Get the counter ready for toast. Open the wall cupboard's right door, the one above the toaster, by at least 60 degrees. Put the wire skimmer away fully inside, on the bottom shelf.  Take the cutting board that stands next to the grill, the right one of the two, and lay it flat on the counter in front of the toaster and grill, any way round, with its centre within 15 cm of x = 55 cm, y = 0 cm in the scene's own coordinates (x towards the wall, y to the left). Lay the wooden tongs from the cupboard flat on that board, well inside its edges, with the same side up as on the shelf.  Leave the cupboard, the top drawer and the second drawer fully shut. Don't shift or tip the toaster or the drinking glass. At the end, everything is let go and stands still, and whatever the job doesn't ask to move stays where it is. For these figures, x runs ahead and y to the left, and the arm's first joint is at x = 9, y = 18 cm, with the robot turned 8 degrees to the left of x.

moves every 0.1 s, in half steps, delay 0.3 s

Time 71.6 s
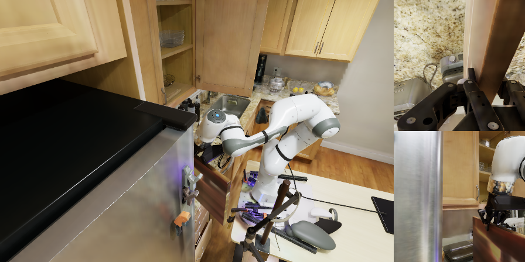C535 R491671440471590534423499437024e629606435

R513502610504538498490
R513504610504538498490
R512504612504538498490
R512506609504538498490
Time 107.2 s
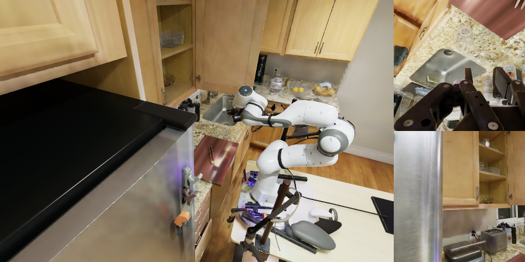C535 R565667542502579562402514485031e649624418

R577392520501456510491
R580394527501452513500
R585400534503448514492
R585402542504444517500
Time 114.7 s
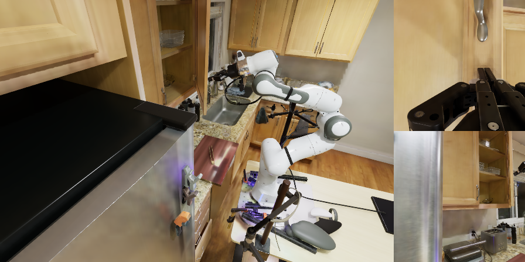C535 R511594511414542529468500405000e662625452

R378470529501514503500
R383470532502512501500
R392470533503512502500
R396468534502510504500
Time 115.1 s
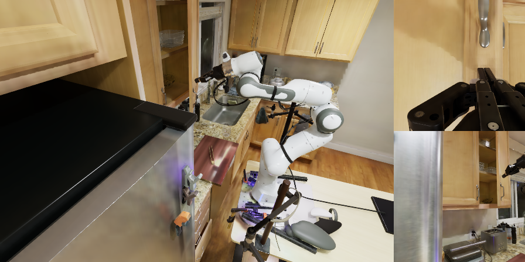C535 R494595511416543532464500407000e650615452

R404468532502510504500
R409468532502510504500
R417468530502508504500
R422468529502508504500
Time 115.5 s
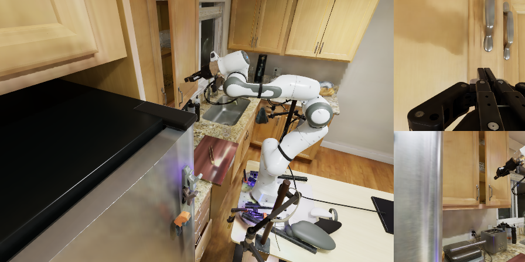C535 R479595515417544535460500408000e635607453

R428470528504508505500
R432470526504508505500
R437470524504506505500
R441472522502506504500
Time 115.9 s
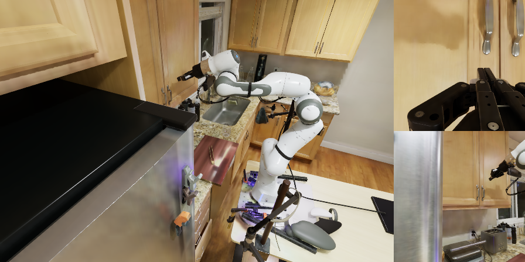C535 R469595519419544538458500409000e625603454

R447470521501506506500
R449472520501504506500
R456472517503504507500
R460472515503504507500
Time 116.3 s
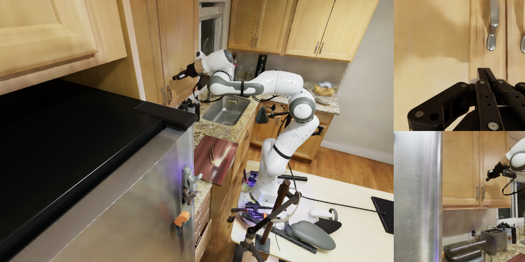C535 R463595521419544539457500410000e619602455

R466474512501502506500
R473474509
R479474508
R483474504
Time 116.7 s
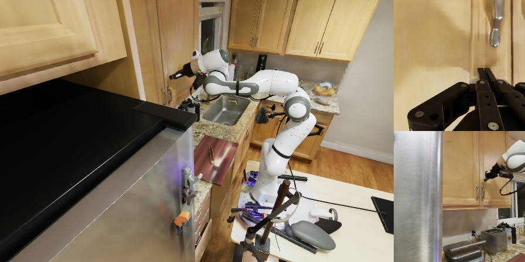C535 R459595523420544540455500410000e614601456

R485474502
R485474502
R485474502
R485478502
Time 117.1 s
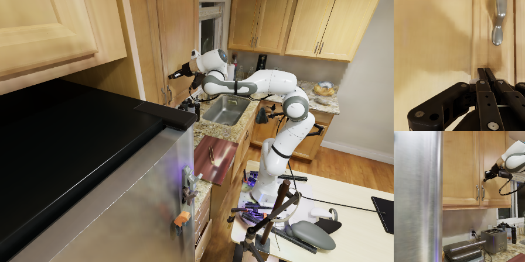C535 R458594524420544540455500411000e613601456

R483484501
R483490501
R484492499
R484494499
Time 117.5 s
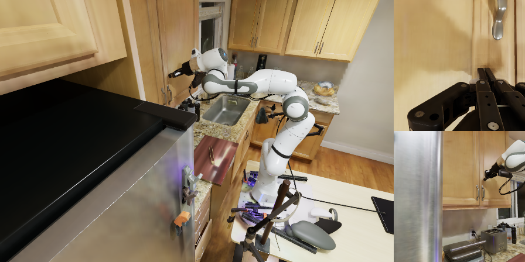C535 R458592524419543541455500411000e613601456

R483494501
R484494499
R484494499
R483494501
R483494501
R483494501
R483494501
R484494499
R494496494
R506498490
R536510473500500500514
R567520457499500497513
R598544441496500488540
R625568430491500480540
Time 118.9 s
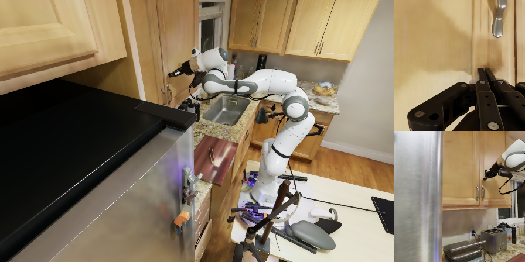C535 R458592524419543541455500411001e614601456

R631576431492502476540
R627576438492502476540
R604566452496502481540
R582558464497502486540
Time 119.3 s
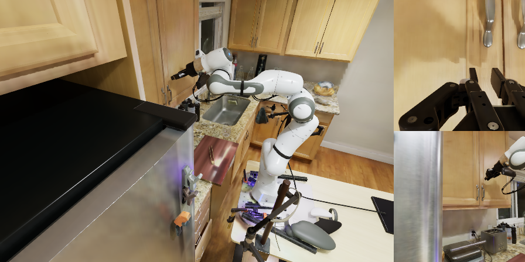C535 R465594519420547539456498410025e620602454

R557548477499502490539
R541540483501504491531
R532534487503504492522
R528528489503504492513
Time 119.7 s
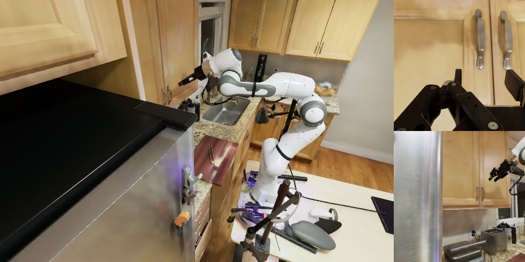C535 R477600513424553536456498410063e631605452

R529526492502504494505
R529524492502504494500
R526520493503502495500
R520514494
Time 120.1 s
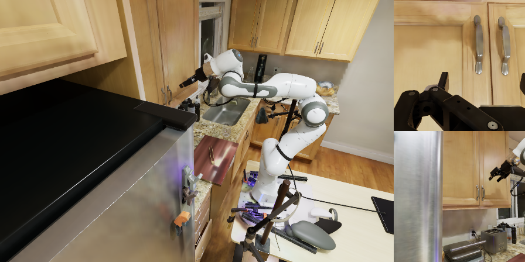C535 R478602512424554536456498410085e633606451

R512506496
R506502499
hold
R496498502
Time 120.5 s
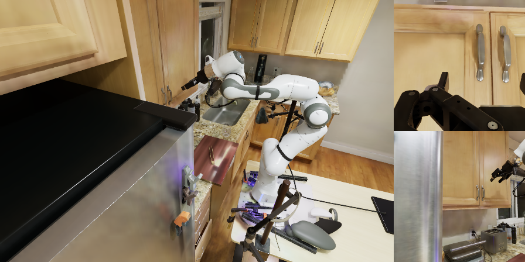C535 R481604511426555538455500411085e635606450

R493498503
R493498503
R493498503
R493498503
R493498503
R494498501
R496496502
R496494502
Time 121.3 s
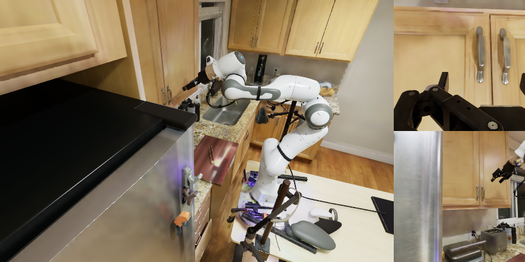C535 R482605511426556538455500411085e636607450

R496494502
R497496501
hold
hold
hold
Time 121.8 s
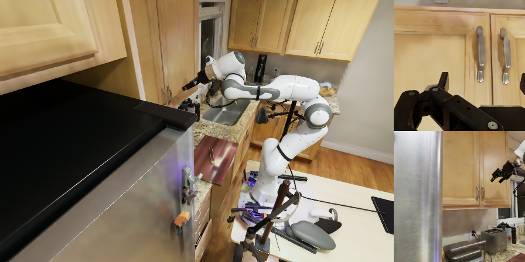C535 R481604511426556538455501411085e635607450

hold
hold
hold
hold
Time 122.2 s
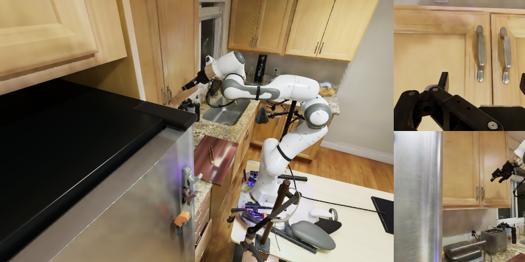C535 R481604511426556538455501411085e635607450

hold
hold
hold
hold
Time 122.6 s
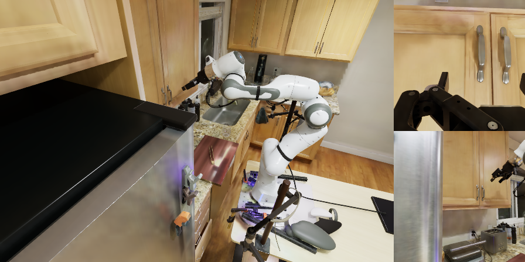C535 R481604511426556538455501411085e635607450

hold
hold
hold
hold
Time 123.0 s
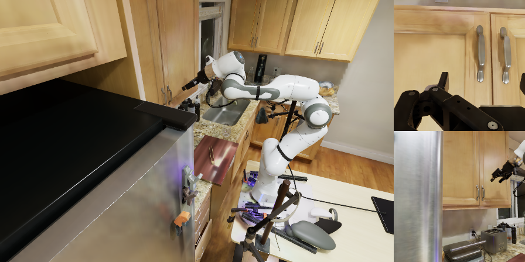C535 R481604511426556538455501411085e635607450

done
